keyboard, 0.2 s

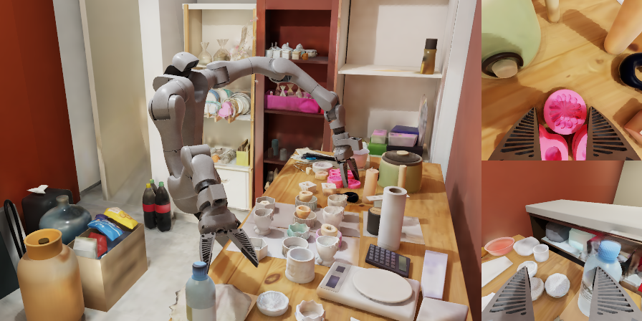R -23 618 922, 28 44 -85, -95 0 -31, 119. L 527 801 1903, 26 94 -22, -68 1 -73, 93. Base. Camera 821, 0 34 94, 100 0 0

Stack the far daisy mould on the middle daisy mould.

L> s2 z3
